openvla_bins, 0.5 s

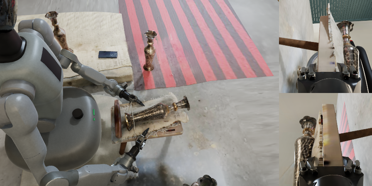R 53 233 1208, 57 -71 42, 6 55 83, 73. L 26 95 1316, 77 50 -38, -6 -55 -84, 59. Camera 1383, 0 -56 -83

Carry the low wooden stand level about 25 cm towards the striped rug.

132 103 95 131 130 127 87 132 105 92 126 131 126 48
